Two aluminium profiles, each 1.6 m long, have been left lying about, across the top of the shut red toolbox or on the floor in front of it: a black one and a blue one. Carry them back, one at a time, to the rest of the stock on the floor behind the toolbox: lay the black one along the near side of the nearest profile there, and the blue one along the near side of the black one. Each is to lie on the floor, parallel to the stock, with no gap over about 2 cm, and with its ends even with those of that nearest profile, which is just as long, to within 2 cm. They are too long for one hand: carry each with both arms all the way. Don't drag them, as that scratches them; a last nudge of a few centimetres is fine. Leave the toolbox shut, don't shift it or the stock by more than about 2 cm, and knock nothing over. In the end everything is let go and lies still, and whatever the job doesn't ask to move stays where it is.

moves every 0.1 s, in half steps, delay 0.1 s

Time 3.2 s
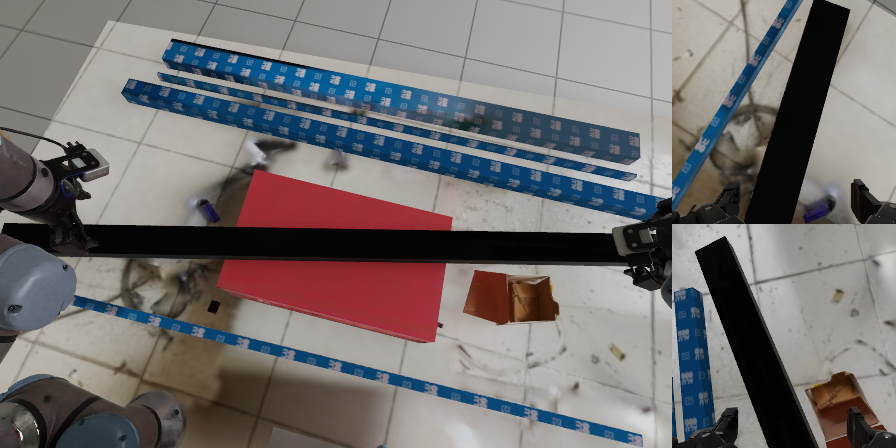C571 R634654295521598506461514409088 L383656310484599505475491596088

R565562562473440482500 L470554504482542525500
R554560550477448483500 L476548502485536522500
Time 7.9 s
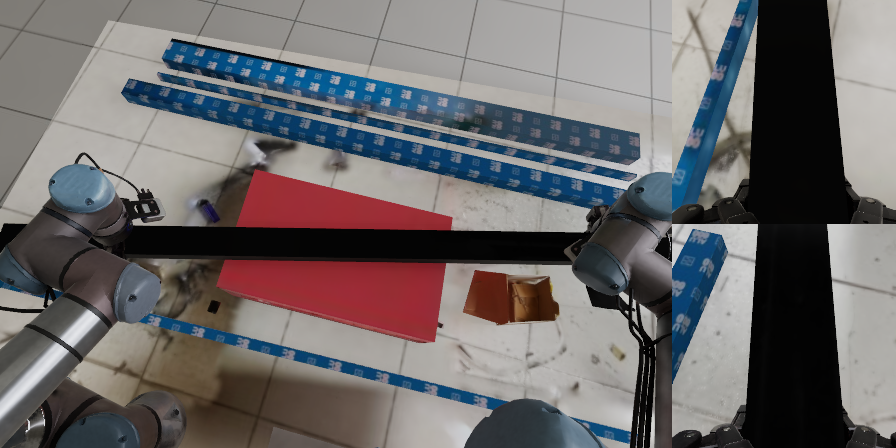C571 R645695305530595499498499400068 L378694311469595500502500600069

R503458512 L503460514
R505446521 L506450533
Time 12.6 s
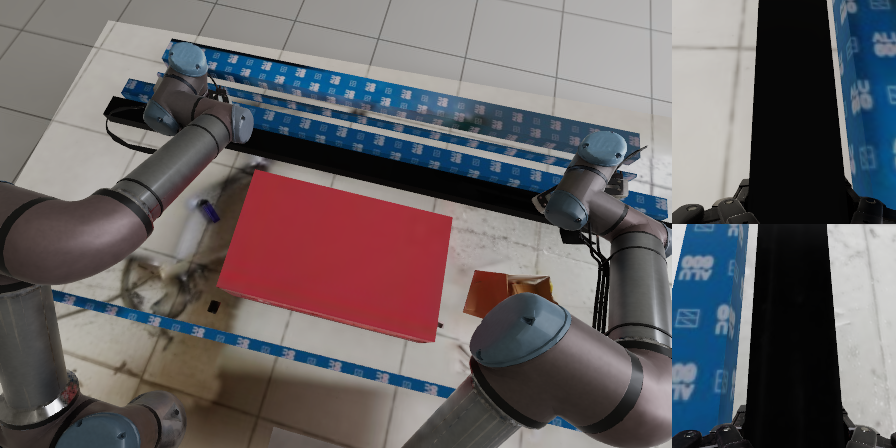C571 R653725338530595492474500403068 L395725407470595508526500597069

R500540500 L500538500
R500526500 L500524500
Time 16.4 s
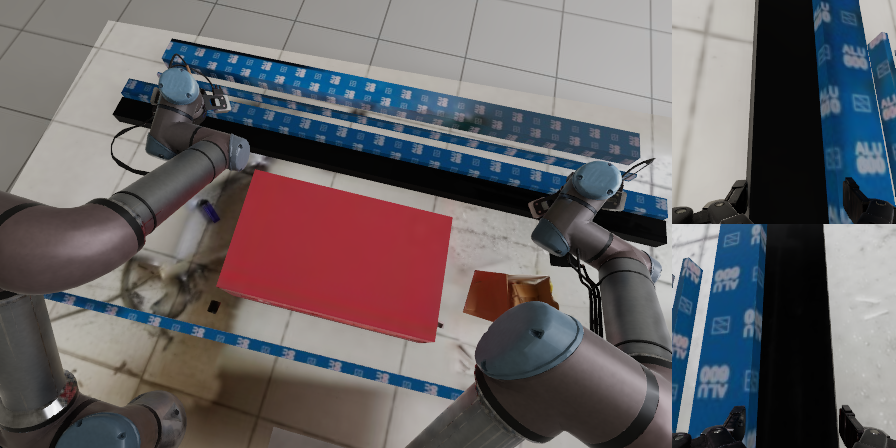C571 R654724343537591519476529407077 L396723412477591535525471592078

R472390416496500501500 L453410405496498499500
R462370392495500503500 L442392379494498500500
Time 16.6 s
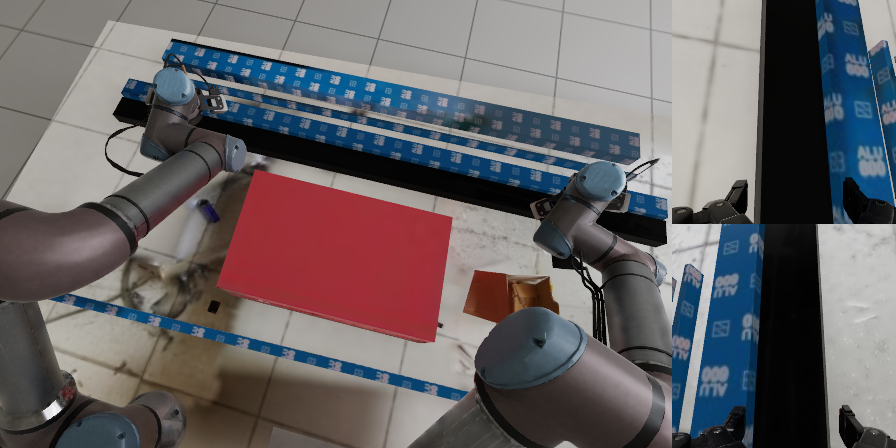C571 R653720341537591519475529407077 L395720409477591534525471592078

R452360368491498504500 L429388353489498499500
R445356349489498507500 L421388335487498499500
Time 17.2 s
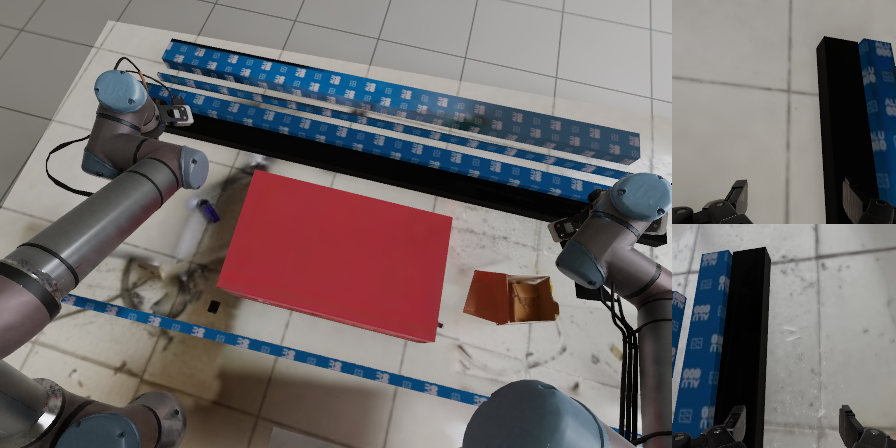C571 R644696316533594513475521405077 L382701382477593527524478595078

R425428296480496511500 L404452295477498500500
R422442291480496511500 L404464293477498498500
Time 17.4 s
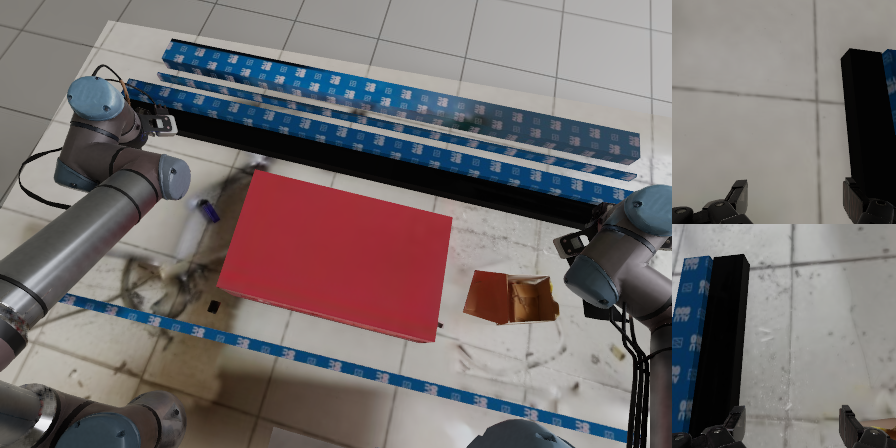C571 R638690301530595508476516404077 L375696368477595522524484596078

R421460287480496511500 L403476291477498498500
R418474286480496511500 L401486290477498498500
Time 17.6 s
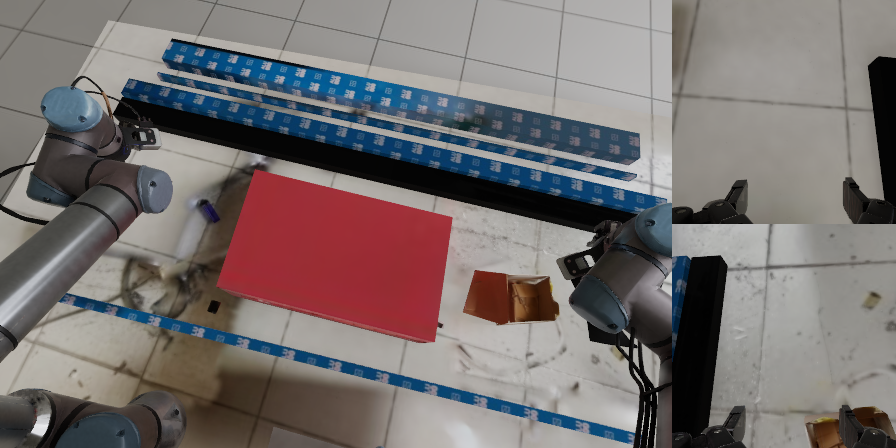C571 R635687292528596505476513404077 L370694359477596518524487596078

R418486286482498511500 L401492290479498499500
R418492286484498510500 L401498290481498499500
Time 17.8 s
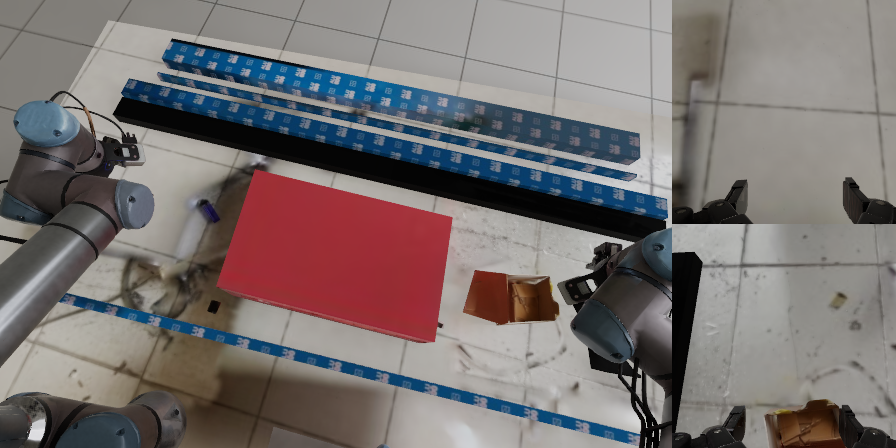C571 R629685276525597501477507403077 L363693343478597512523493597078

R418496286487498507500 L401500290485500500500
R418498286489498505500 L403502290487500499500
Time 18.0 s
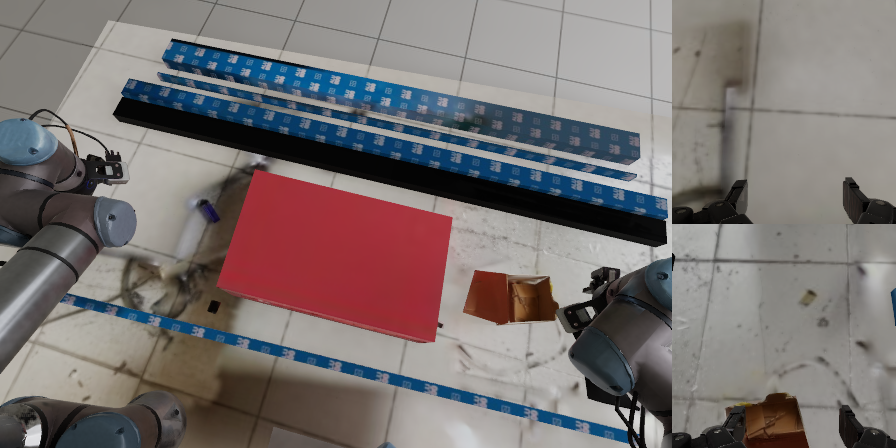C571 R625685267524597498477504403077 L358693334478597509523496597078

R418506286493498504500 L403502290492500500500
R419514287 L403504291
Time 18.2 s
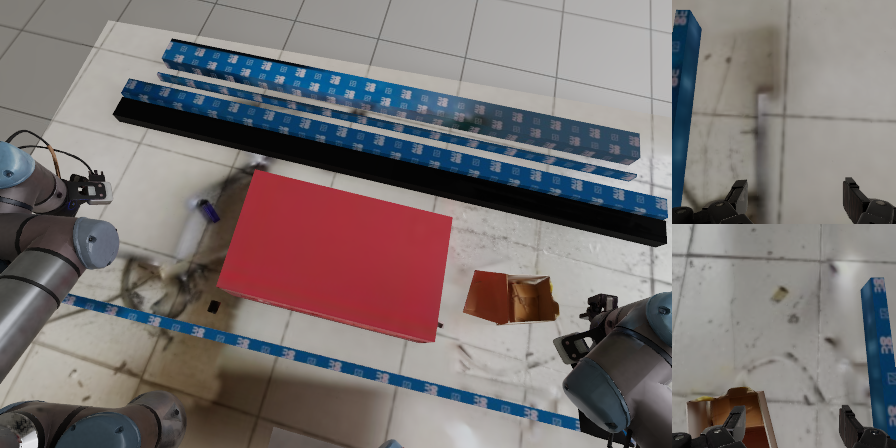C571 R621684254522597496477501403077 L352693322478597507523498597078

R425534304 L408510303
R432552323 L416514315
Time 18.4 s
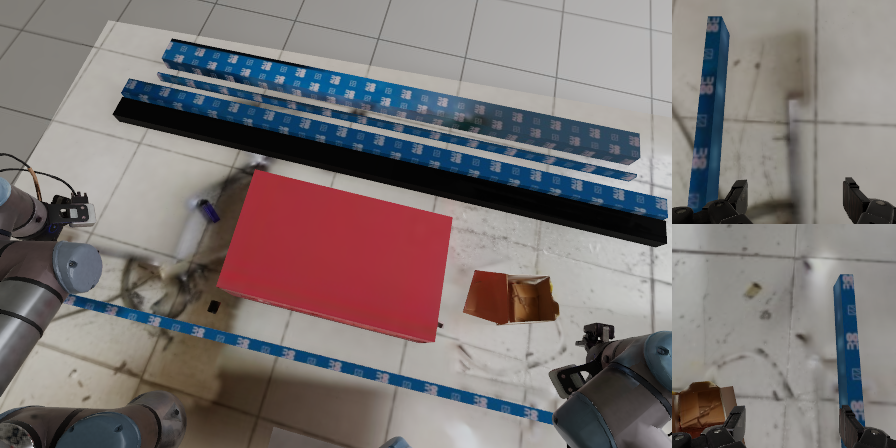C571 R616685241522597495477500403077 L346693309478597506523500597078

R446572363 L428524341
R459584397 L439530365
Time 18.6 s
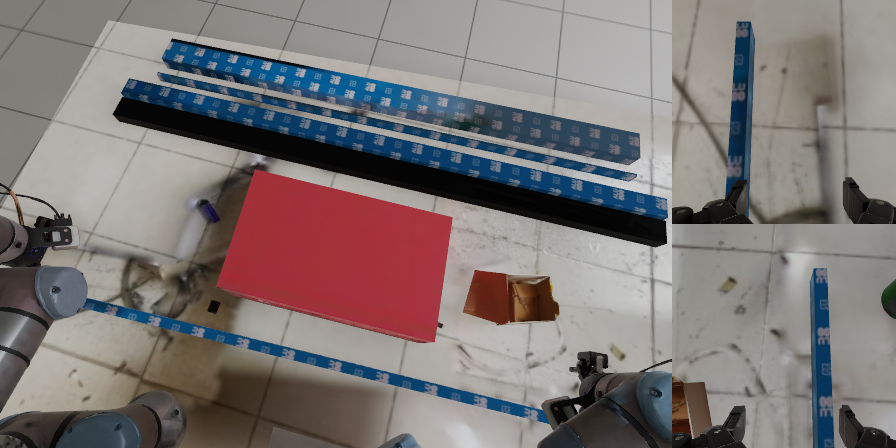C571 R612687230521598495478500403077 L341693298478597505523500597078

R472578433 L456536402
R483568459 L470538431
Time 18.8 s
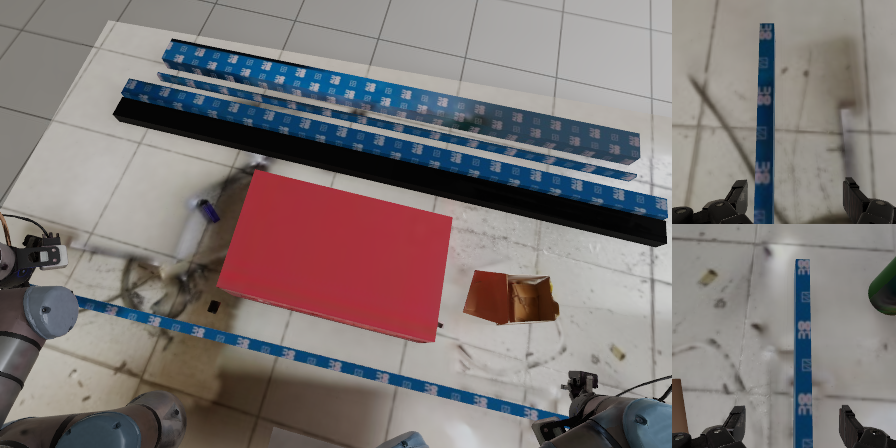C571 R609694222521598495478499403077 L336696288478597505523500597078

R490546478 L483530457
R495530489 L490522476
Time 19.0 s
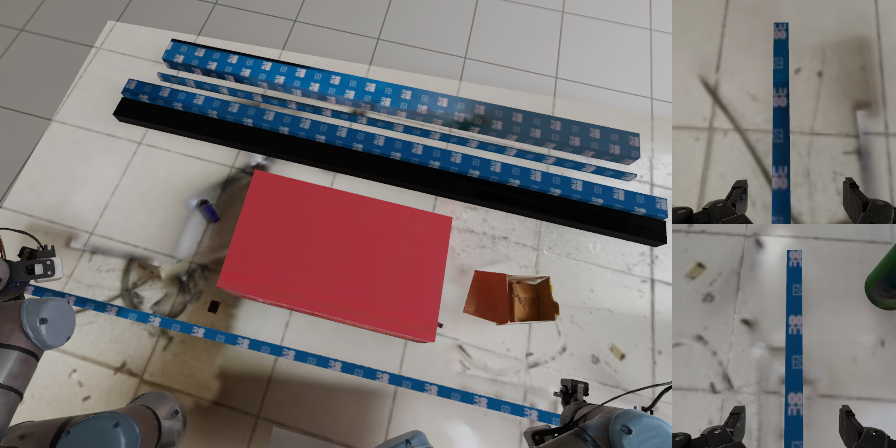C571 R608697220521598495478499403077 L335697285478597505523500597078

R499516494 L495512487
R500508498 L498506492
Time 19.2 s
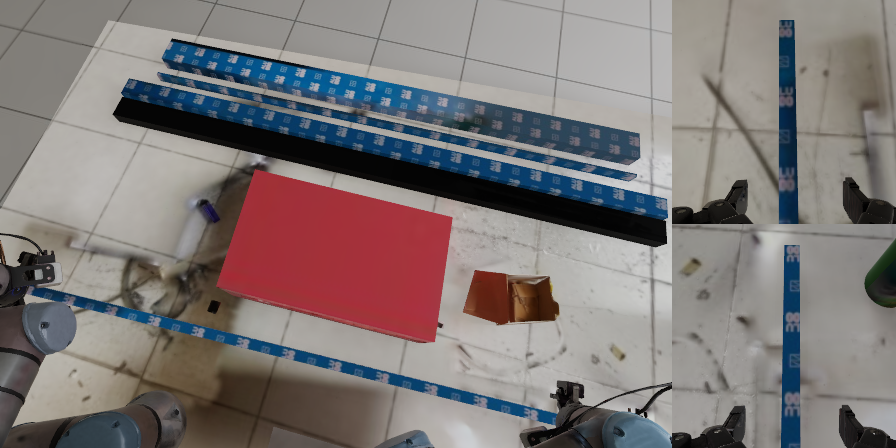C571 R608699219522598495478500403077 L334699283478597505523500597078

R501504498 L499504496
L501502496
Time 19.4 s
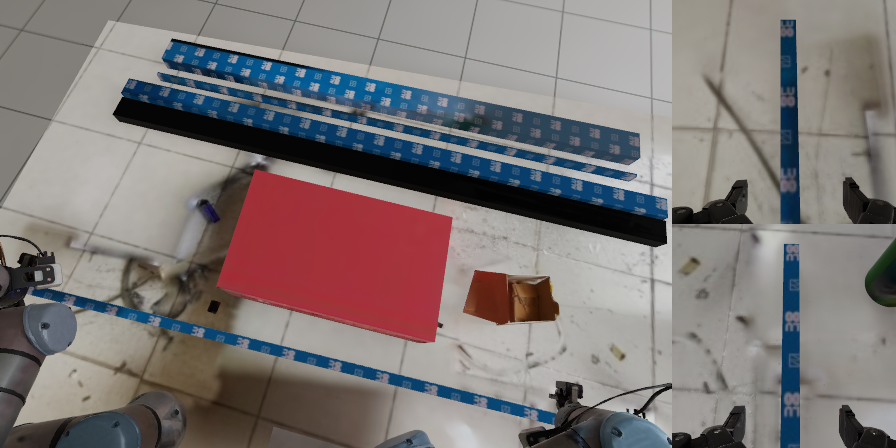C571 R608699219522598495478500403077 L334699283478597505523500597078

L501502498
hold
R500512500500500500475 L500514498500500500475
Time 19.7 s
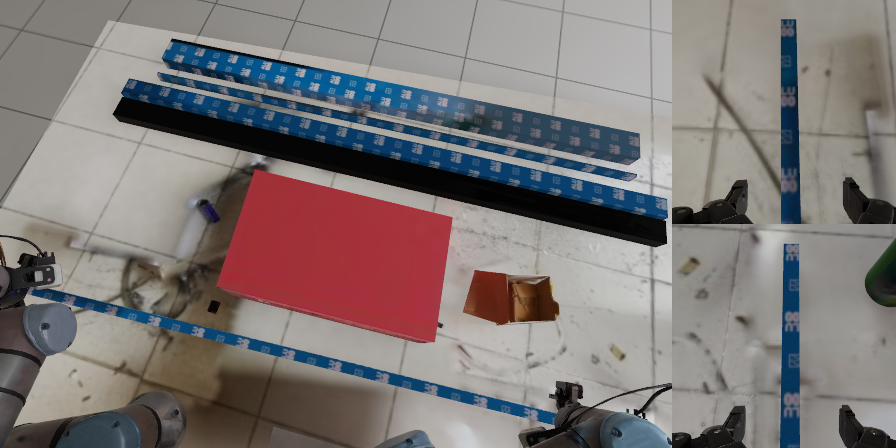C571 R608699219522598495478500403077 L334699283478597505523500597078

R500524500500500500475 L500524498500500500475
R500552498500500500475 L500556498500500500475
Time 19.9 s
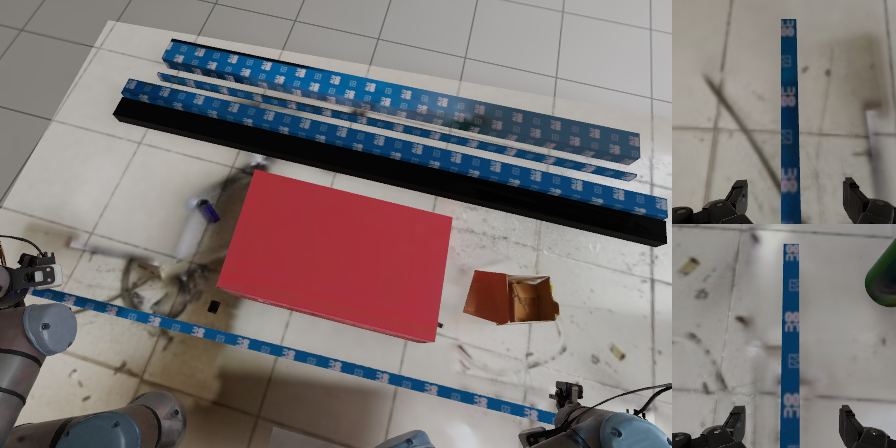C571 R608700219522598495478500403077 L334699283478597505523500597078

R500578498 L501582496
R500596498500500500485 L501600496500500500488
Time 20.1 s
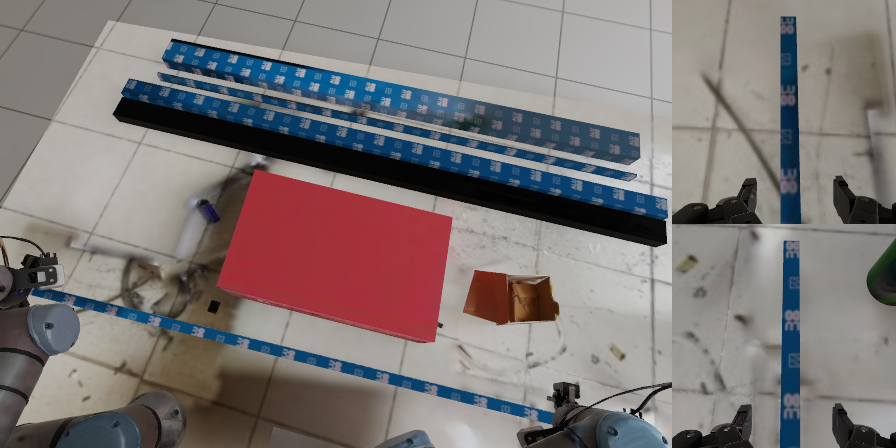C571 R608702219522598495478500403061 L334702283478597505523500597058

R500606498 L501610496
R498600499 L501604496
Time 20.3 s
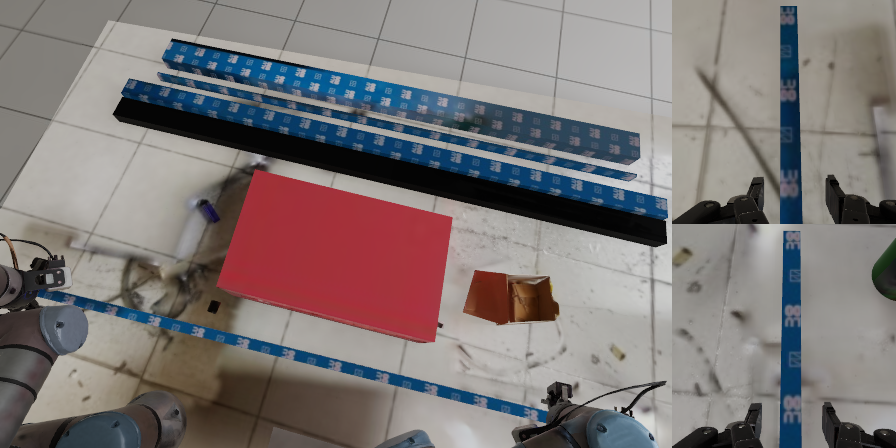C571 R608708219522598495478500403052 L334708283478597505523500597053

R498592499 L501594496
R498572499 L501574496
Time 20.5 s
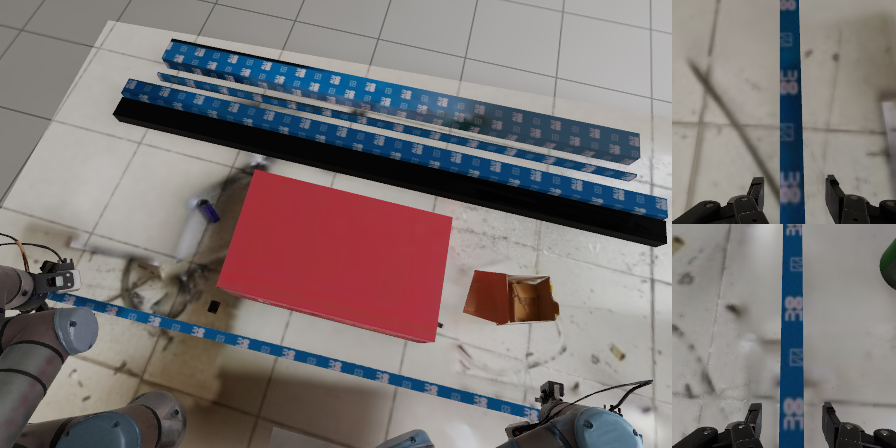C571 R608714219521598495478500403053 L334714283478597505523500597053

R498554499 L501556496
R500534498 L501538496
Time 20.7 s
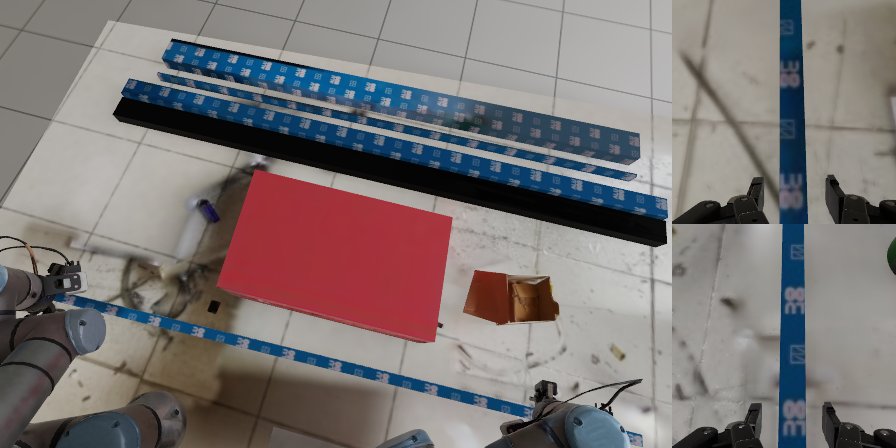C571 R608719218521598495478500403053 L334719283478597505523500597053

R500520500 L499524496
R500510500 L500514498
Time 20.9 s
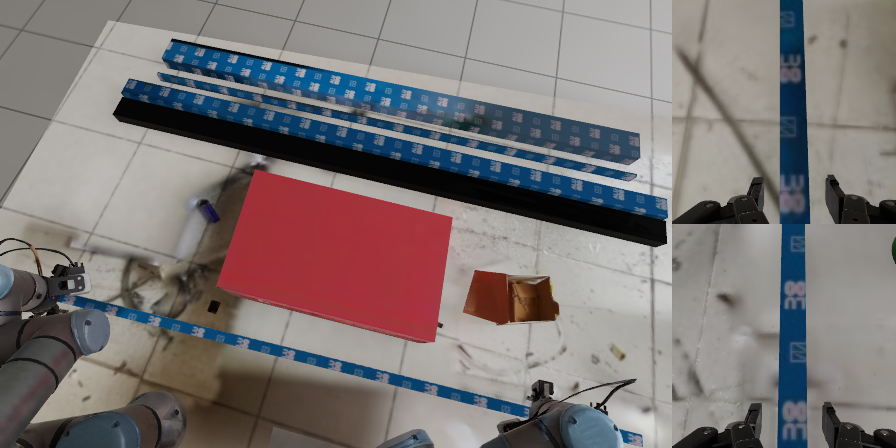C571 R608721218521598495478500403053 L334721283478597505523500597053

R500506500 L500508498
L500504498
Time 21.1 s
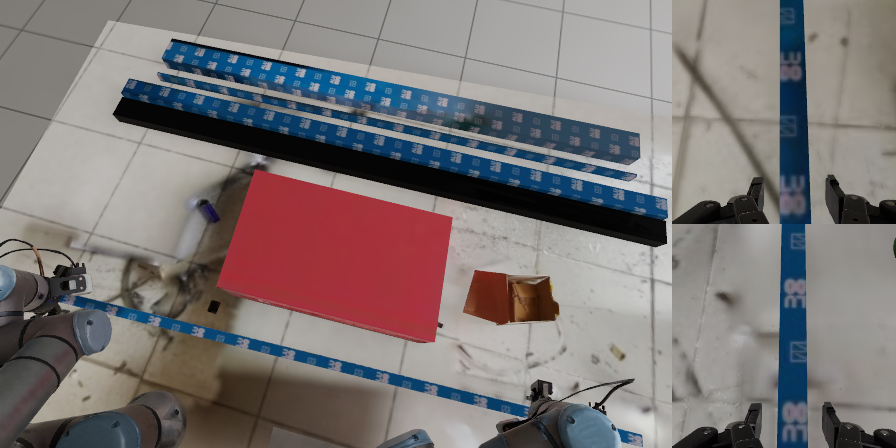C571 R608722218521598495478500403053 L334722283478597505523500597053

hold
hold
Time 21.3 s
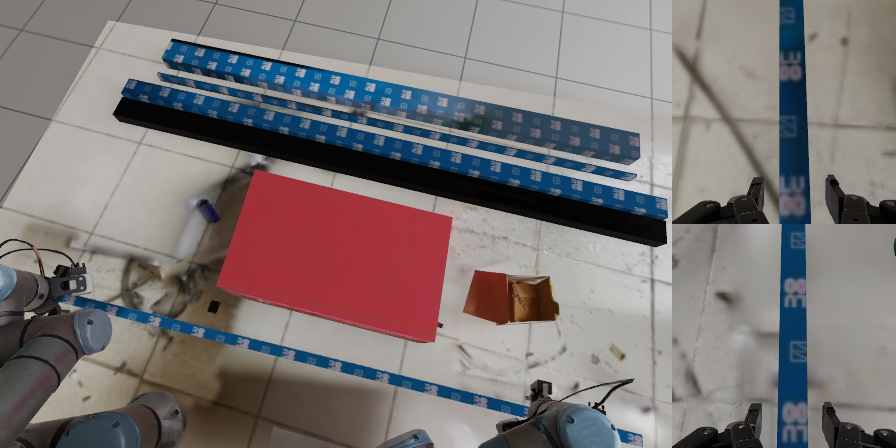C571 R608722218521598495478500403053 L334722283478597505523500597053

hold
hold
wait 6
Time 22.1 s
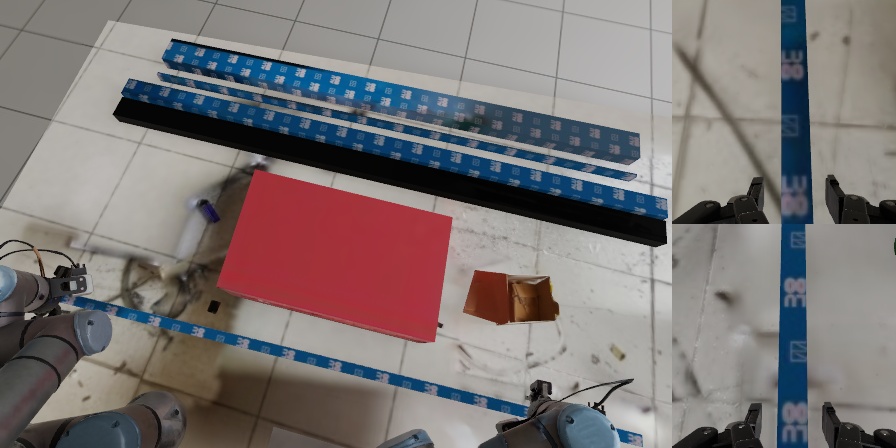C571 R608722218521598495478500403053 L334723282478597505523500597053

R500500500500500500460 L500498500500500500460
R500500500500500500460 L500498500500500500460
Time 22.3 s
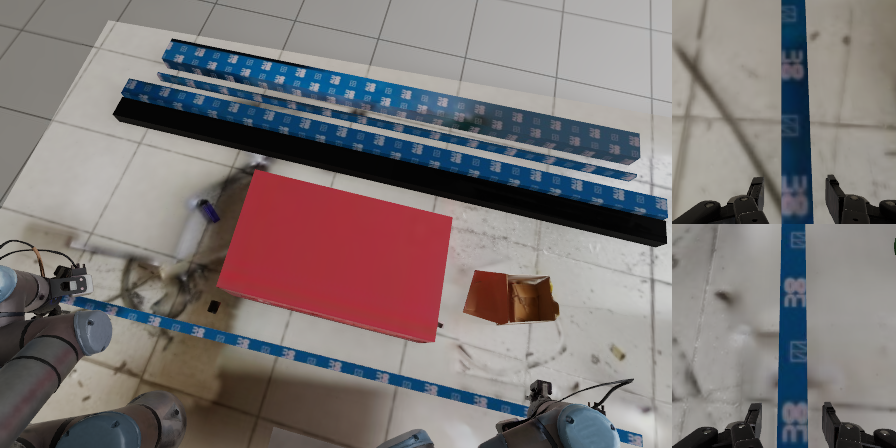C571 R608722218521598495478500403053 L334723282478597505523500597053

R500500500500500500460 L500498500500500500460
hold
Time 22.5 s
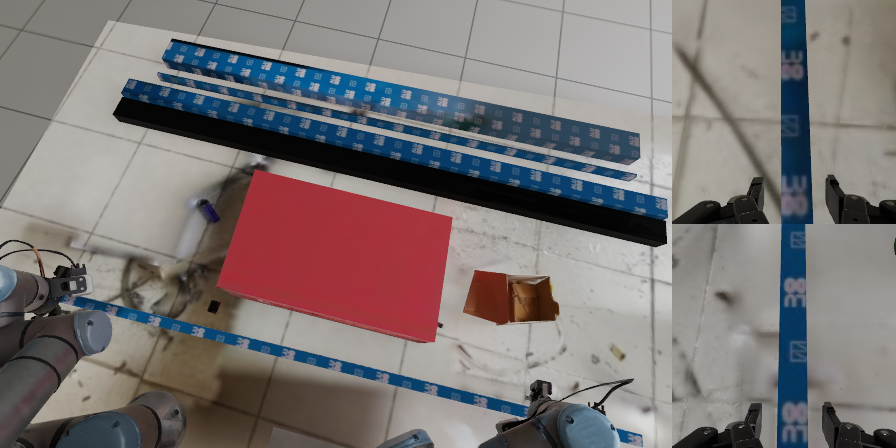C571 R608722218521598495478500403043 L334723282478597505523500597039

R500500500500500500460 L500500500500500500461
R500500500500500500471 L500500500500500500476
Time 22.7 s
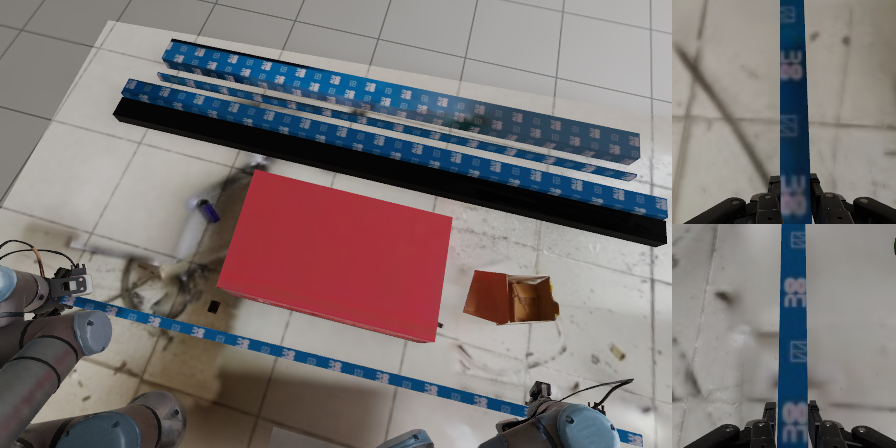C571 R608722218521598495478500403027 L334723282478597505523500597025

R500500500500500500475 L500500500500500500475
R500500500500500500475 L500500500500500500475
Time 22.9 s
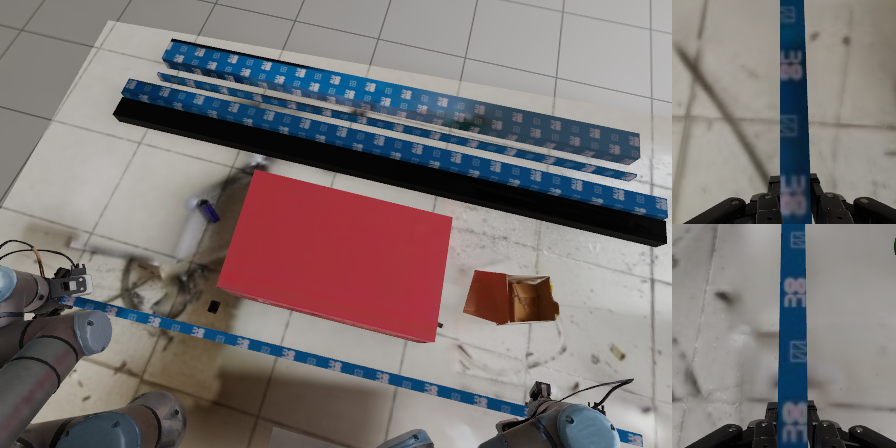C571 R608722218522598495478500403025 L334723282478597505523500597026

R500500500500500500475
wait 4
R500494500 L500496500
R500488500 L500490500
R500476500 L500476500
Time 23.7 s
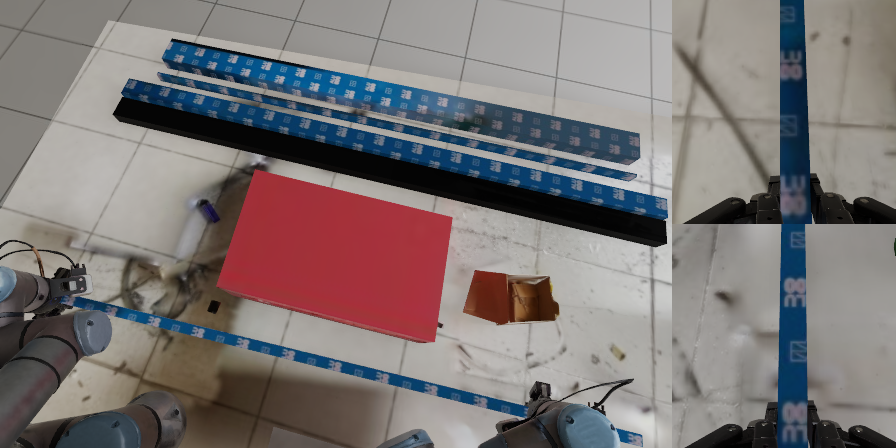C571 R608722218522598495478500403025 L334722282478597505523500597026

R500464500 L500464502
R500450500 L500450502
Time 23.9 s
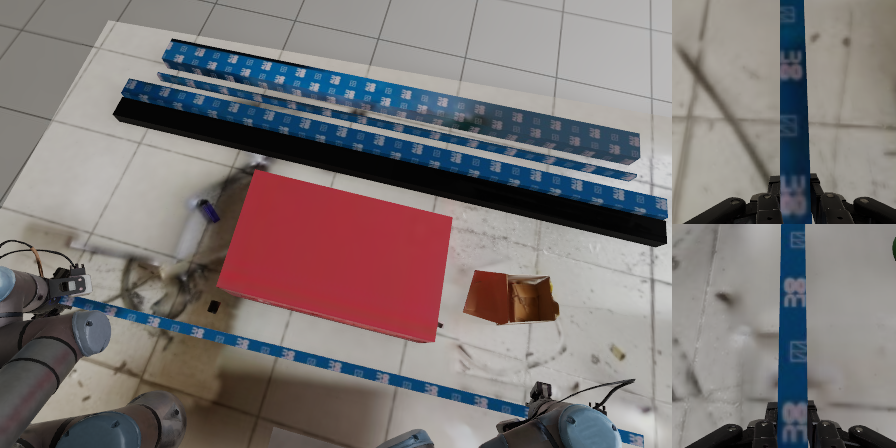C571 R608721218521598495478500403025 L334721282478597505523500597026

R500438500 L500438502
R500440502 L500442502
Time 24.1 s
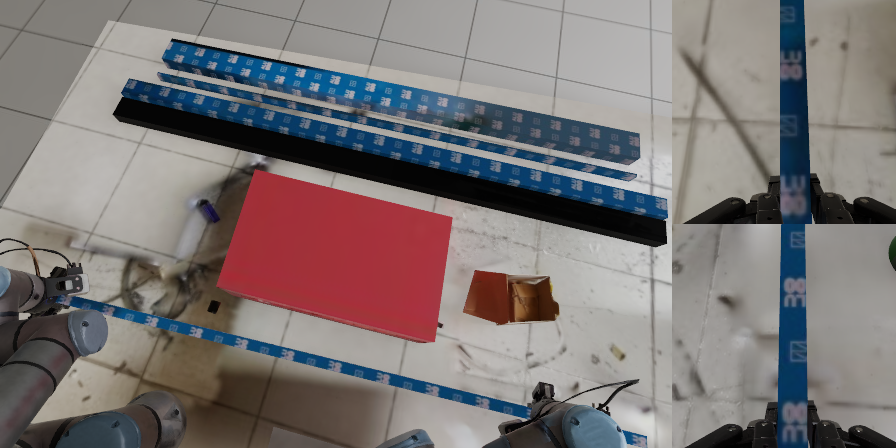C571 R608718218521598495478499403025 L334718282478597505523500597026

R500446502 L500448502
R500462502 L500462502
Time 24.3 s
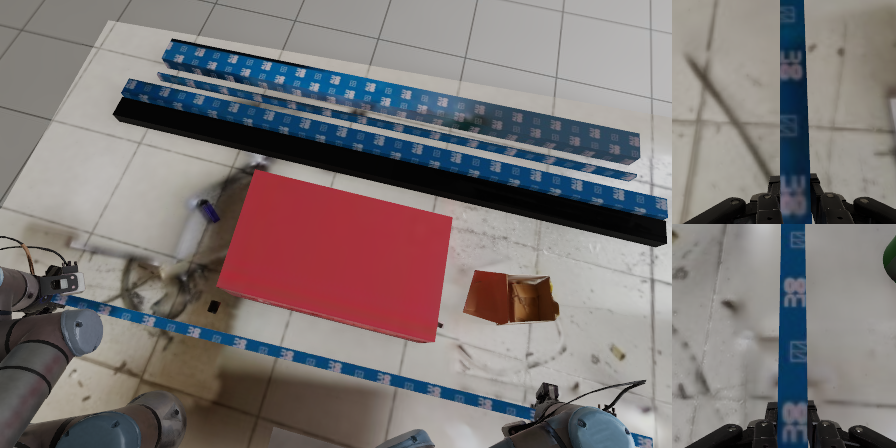C571 R608715218521598495478499403025 L334715282478597505523500597026

R500476502 L500476502
R500486502 L500486502
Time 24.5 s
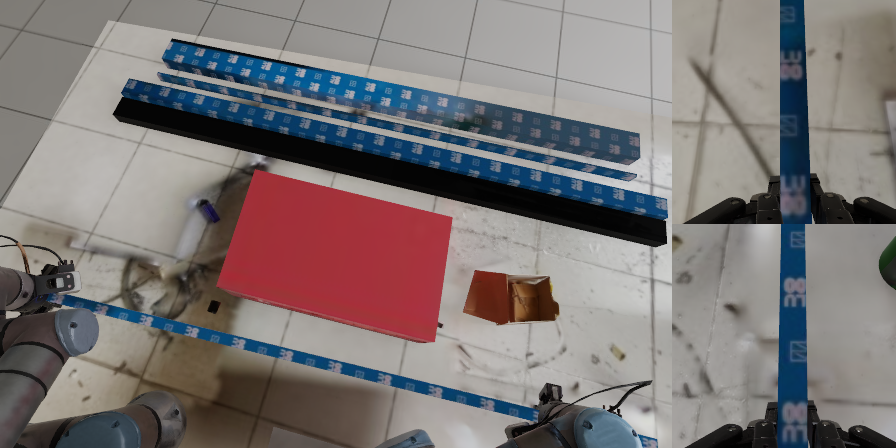C571 R608712218521598495478499403025 L334713282478597505523500597026

R500492500 L500492502
R500496500 L500496502
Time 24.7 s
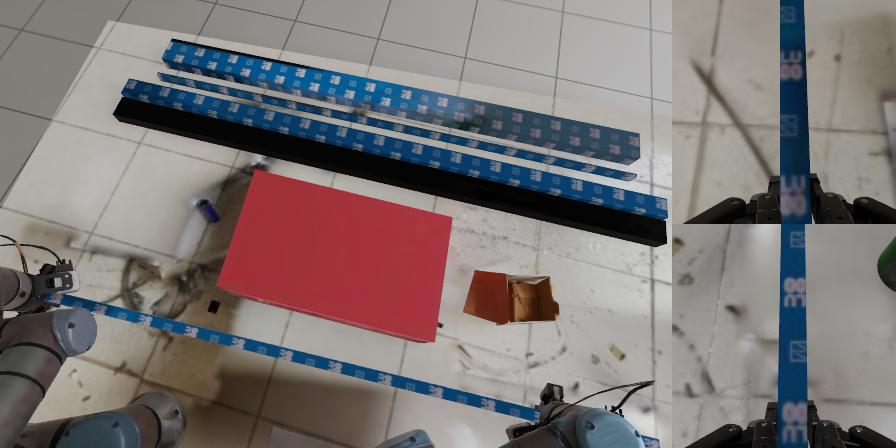C571 R608711218521598495478499403025 L334712282478597505523500597026

hold
hold
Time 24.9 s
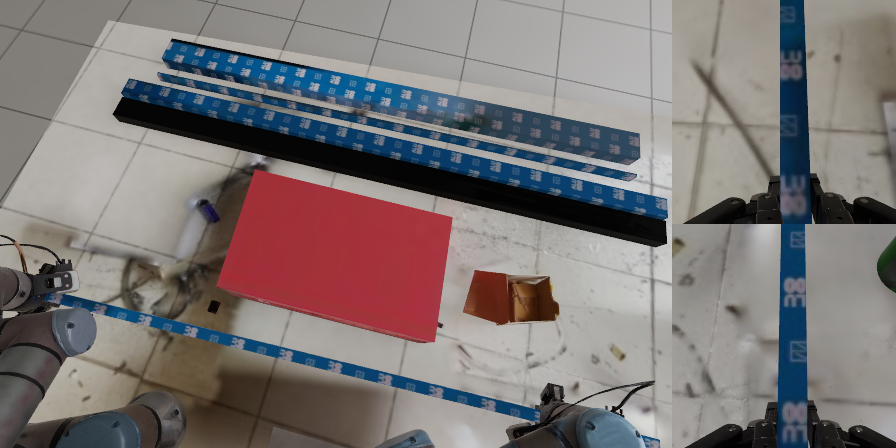C571 R608711218521598495478500403025 L334711282478597505523500597026

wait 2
R500488500 L500490502
R500480500 L500480502
R500456502 L500456500
R500436502 L502438500
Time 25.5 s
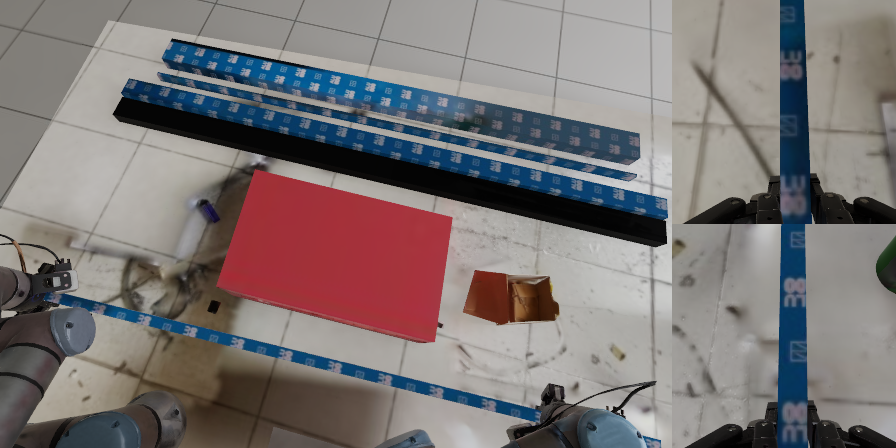C571 R608710218521598495478500403025 L334710282478597505523500597026

R500406502 L502408500
R500382502 L502384501
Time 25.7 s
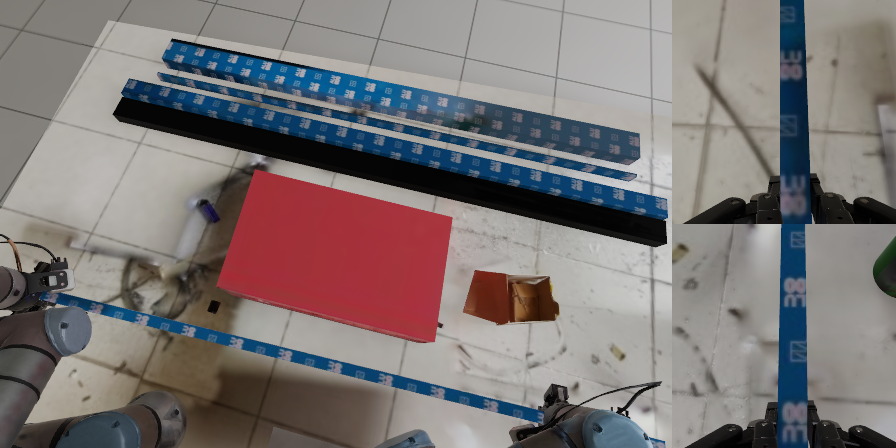C571 R608707218521598495478499403025 L334707282478597505523500597026

R506354517 L508356516
R512334532 L514336531
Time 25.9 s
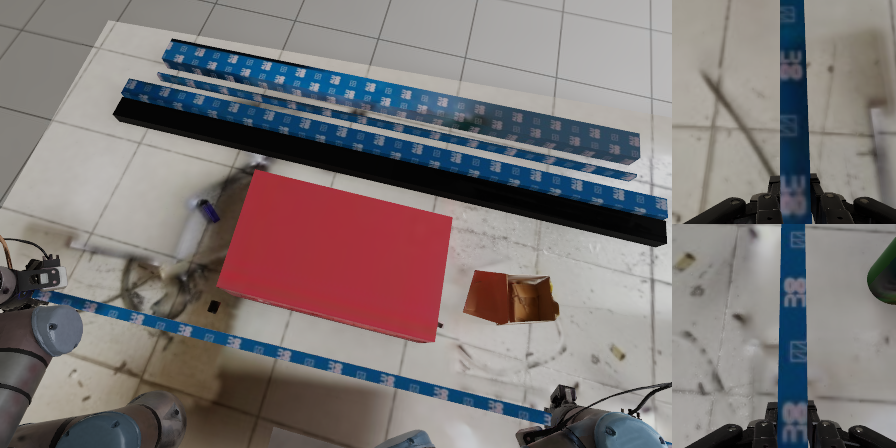C571 R608698219521598495478499403025 L334699283478597505523500597026

R529338567 L531338566
R543348596 L546348598
